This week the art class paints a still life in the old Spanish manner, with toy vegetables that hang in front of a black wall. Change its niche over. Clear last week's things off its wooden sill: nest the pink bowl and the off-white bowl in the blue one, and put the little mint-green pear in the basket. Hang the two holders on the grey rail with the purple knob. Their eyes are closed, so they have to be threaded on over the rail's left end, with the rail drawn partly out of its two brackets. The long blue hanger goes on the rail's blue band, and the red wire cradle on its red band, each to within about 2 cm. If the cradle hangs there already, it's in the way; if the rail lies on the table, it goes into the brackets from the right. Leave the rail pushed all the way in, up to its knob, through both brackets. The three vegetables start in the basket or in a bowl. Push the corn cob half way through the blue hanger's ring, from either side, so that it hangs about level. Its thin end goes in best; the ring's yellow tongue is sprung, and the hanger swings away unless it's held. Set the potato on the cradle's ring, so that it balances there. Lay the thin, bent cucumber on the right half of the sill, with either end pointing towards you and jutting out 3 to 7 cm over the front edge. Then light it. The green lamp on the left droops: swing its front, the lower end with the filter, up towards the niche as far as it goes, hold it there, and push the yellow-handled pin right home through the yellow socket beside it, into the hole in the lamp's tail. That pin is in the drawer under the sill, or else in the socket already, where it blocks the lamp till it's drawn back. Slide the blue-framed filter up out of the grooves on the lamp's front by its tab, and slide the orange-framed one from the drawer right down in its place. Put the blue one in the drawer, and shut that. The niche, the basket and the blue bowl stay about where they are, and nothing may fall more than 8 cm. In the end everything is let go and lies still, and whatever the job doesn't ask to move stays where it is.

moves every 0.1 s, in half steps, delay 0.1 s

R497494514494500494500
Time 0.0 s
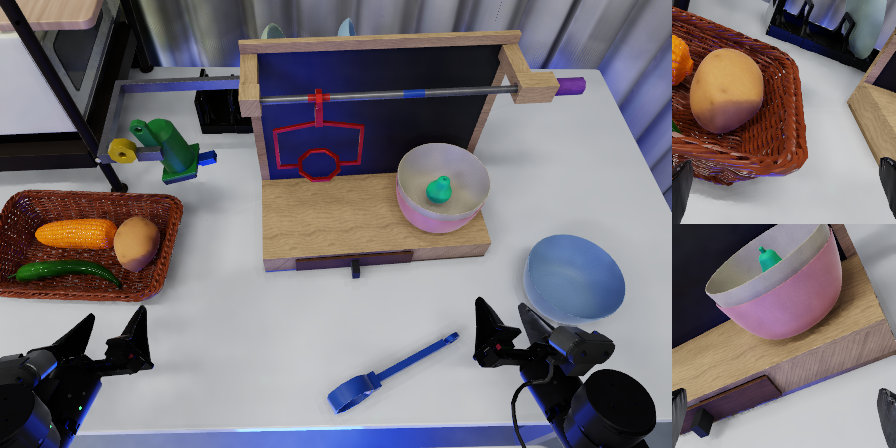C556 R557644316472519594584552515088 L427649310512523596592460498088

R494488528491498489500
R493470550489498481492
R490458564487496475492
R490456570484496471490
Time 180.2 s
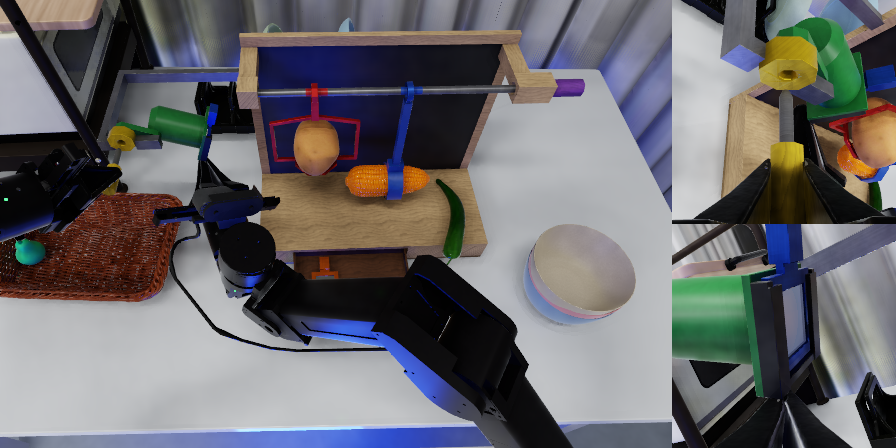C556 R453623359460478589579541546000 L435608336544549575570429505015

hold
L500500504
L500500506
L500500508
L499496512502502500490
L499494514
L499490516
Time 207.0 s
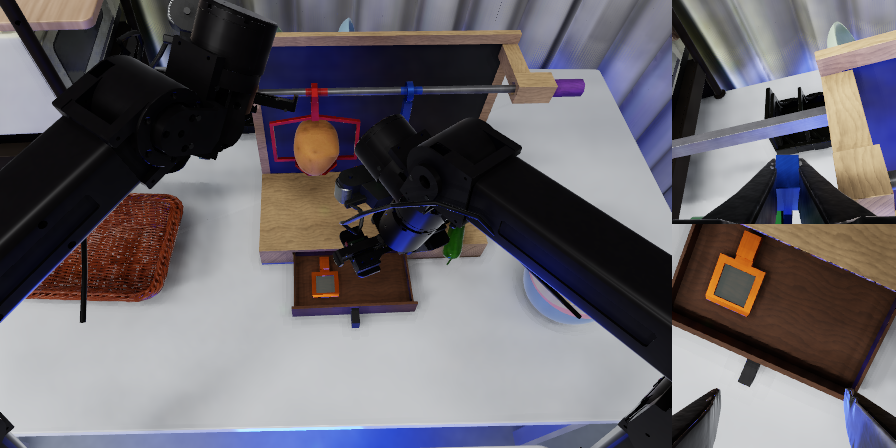C556 R517637327483597516589509545057 L463591363481547586595530505010

L508508430500502504491
L507508442
L509514442500508508491
L513522437499514514491
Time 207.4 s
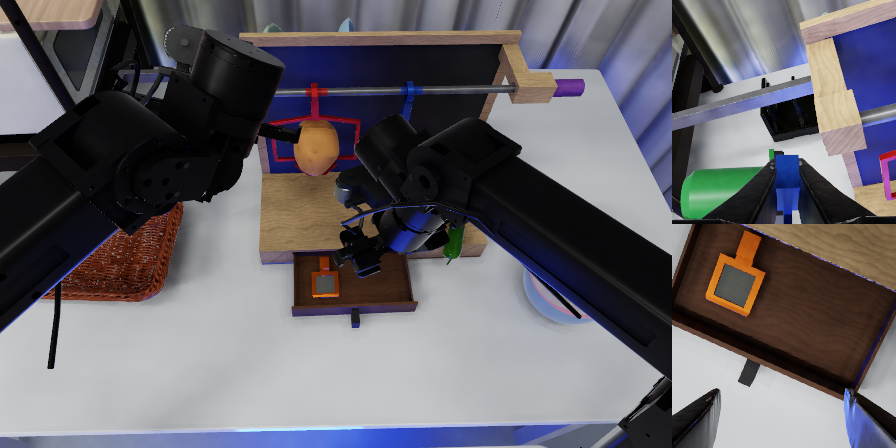C556 R517637327483597516589509545057 L465591352483546587595532502010

L515520441499516514491
L521518443501520514491
L521522439503522518491
L519520447503520516491
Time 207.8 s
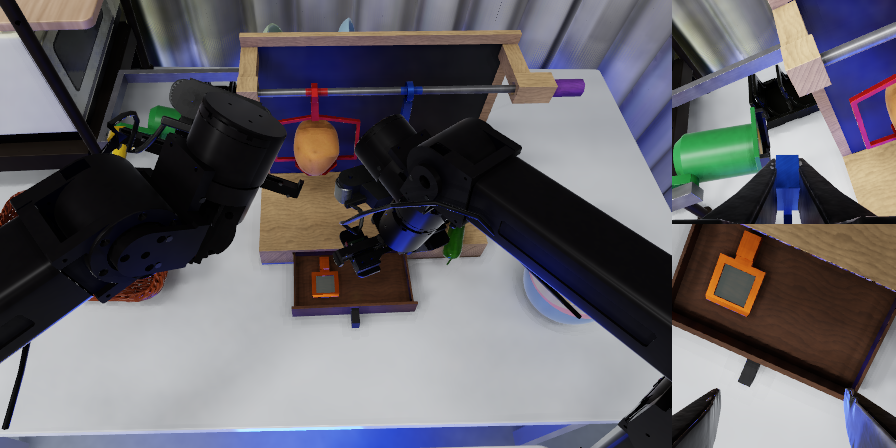C556 R517637327483597516589509545057 L468594340490545589592539491010

L521518445503520518491
L519522439505522518491
L519522445505520518491
L521522447505520518491
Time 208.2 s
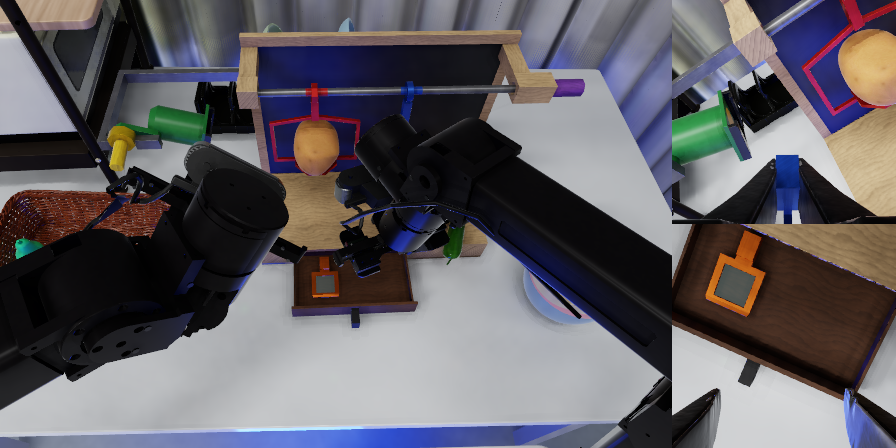C556 R517637327482597516589509545057 L473598328499542591585549478010

L523526443507522520491
L517524453505518516491
L520534463507520516491
L524548465509522519491
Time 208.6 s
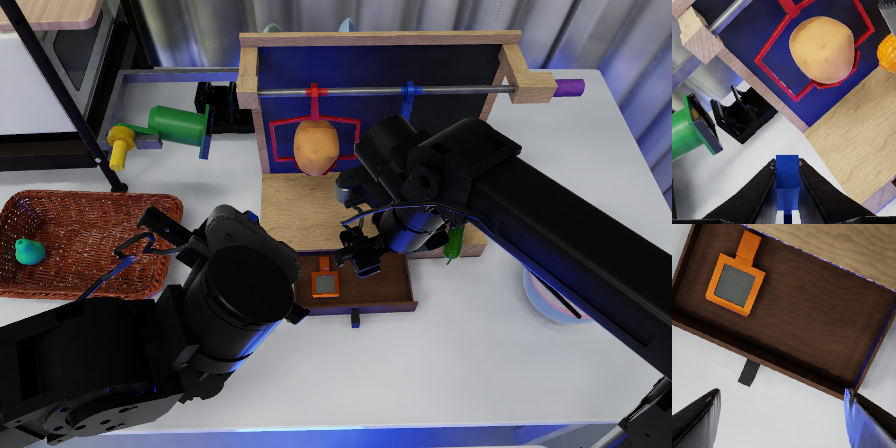C556 R517637327482597516589509545057 L477602319507539592575558469010

L524542473507518516491
L525544479509518517491
L527552483511520517491
L527552483509520517491
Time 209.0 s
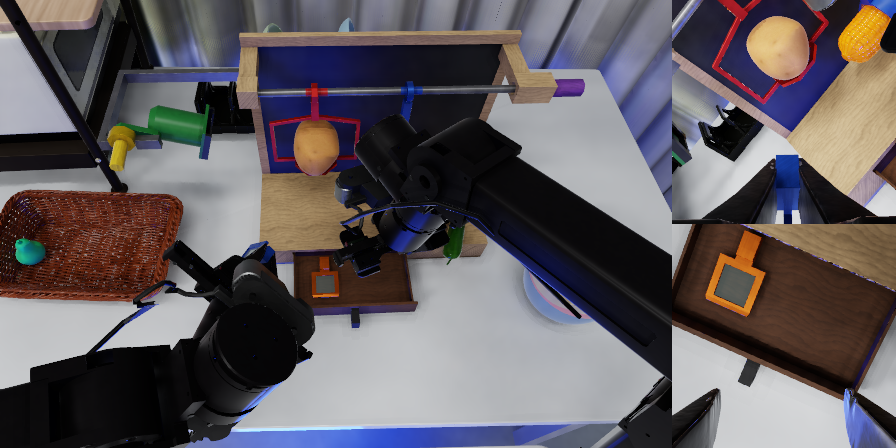C556 R517637327482597516589509545057 L481611314515536592564568463010

L529550484511520515491
L533556480513522515491
L529554482511520515491
L531552484511520515491
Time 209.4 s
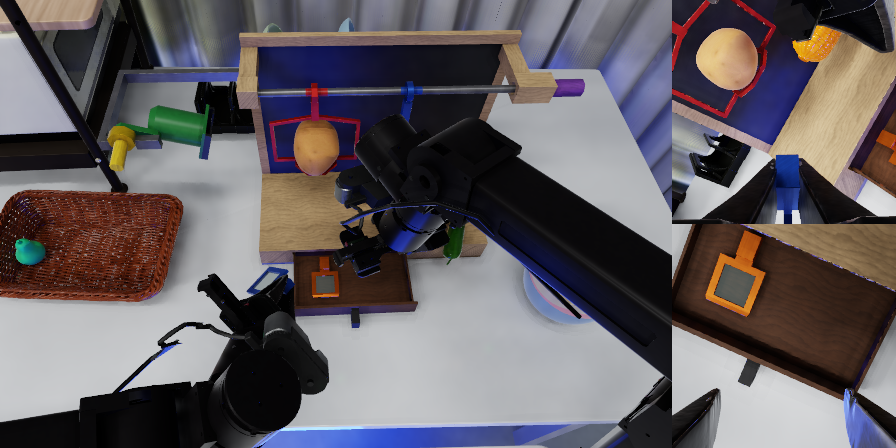C556 R517637327482597516589509545057 L486622311523532592550577461010

L533556482513522515491
L531552482511520515491
L531552482511522515491
L535554480515522513491
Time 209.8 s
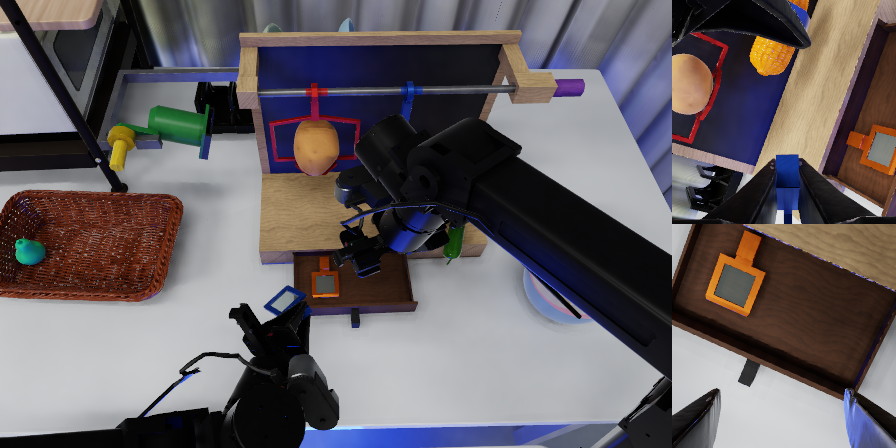C556 R517637327482597516589509545057 L491633308531528591537585462010

L531552482513520513491
L542538494515522515491
L556532505519526515491
L567524520521528519491
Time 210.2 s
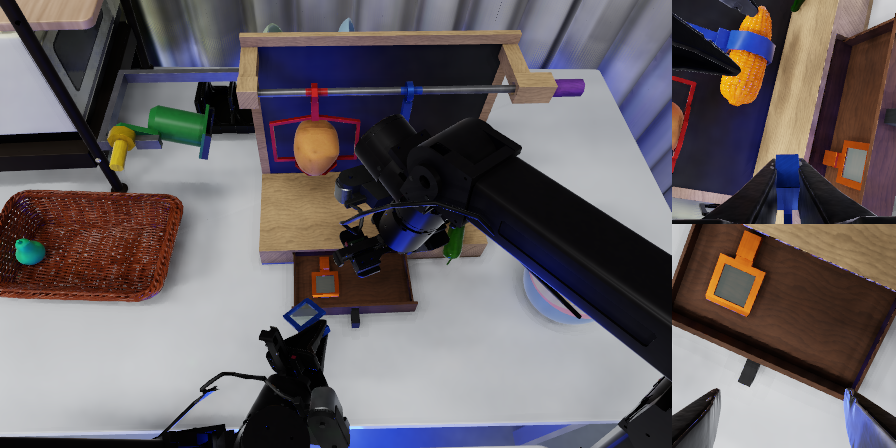C556 R517637327482597516589509545057 L498642306539523589523591466010

L568508530523526517491
L556494529517520511491
L551492525516518509491
L547496523513516511491
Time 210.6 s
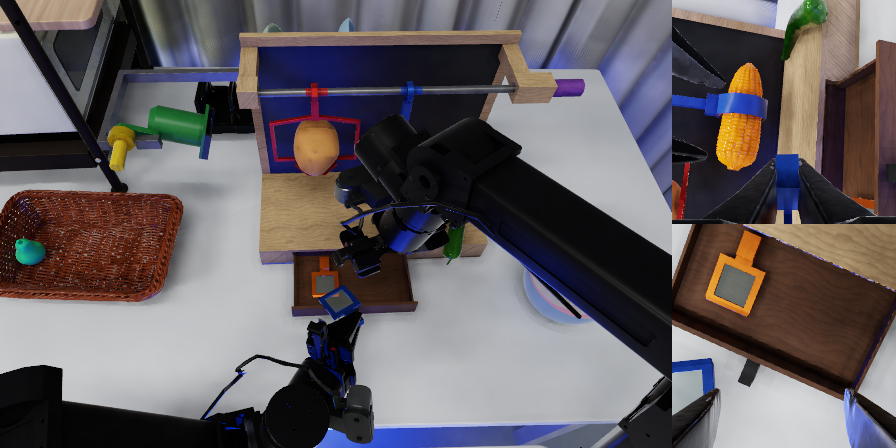C556 R517637327482597516589509545057 L509645312548518586509596475010

L543498520513514511491
L535500516512512509491
L526500509508510506491
L520500507506508504491
